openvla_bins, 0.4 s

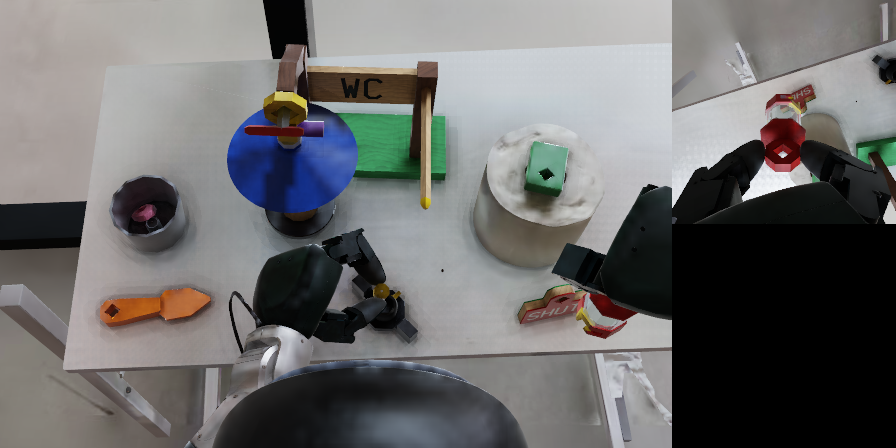R 229 48 603, 10 22 97, -96 -25 16, 28, tips -14 68 131, -15 104 129, -50 44 61. L 39 67 750, 87 13 47, 6 -98 17, 13, tips 24 76 119, 28 95 124, 53 42 46. Camera 766, -3 -46 -89

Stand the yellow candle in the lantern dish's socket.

128 128 128 128 128 128 0 128 128 128 128 128 128 128 128 128 128 131 133 128 128 128 0 128 128 128 128 128 128 128 128 128
